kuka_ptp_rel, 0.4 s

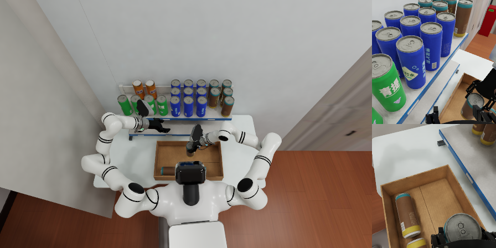R joints 57 73 -129 -103 81 61 -1, 346 -27 213, 18 46 -87, 93 -37 0, 57. L joints -46 -70 75 96 87 95 -168, 394 120 401, 33 -61 -72, -86 -51 4, 61. Camera -150 29 1319, 51 -2 -86, -5 -100 0

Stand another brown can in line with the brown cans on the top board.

R: PTP_REL {A1 3.92, A2 -6.15, A3 5.81, A4 5.20, A5 10.19, A6 5.69, A7 -4.25}
R: GRIP(15.0)
L: PTP_REL {A1 10.04, A2 1.95, A3 -5.18, A4 -0.67, A5 -3.32, A6 2.65, A7 9.65}
L: GRIP(62.0)
